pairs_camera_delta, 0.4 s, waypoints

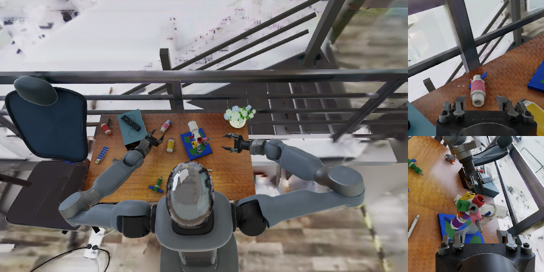R 102 30 1293, -77 -12 62, 2 -99 -16, 56. L -276 -22 1500, 32 -49 81, 85 53 -2, 55. Camera 1370, 0 -48 -88

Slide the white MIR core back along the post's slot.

R: position x=+22 y=-21 z=-14 rotation rx=+4.8 ry=+3.2 rz=-12.0 grip=+1 | L: position x=+9 y=-23 z=+40 rotation rx=-0.5 ry=-0.7 rz=-0.1 grip=+1
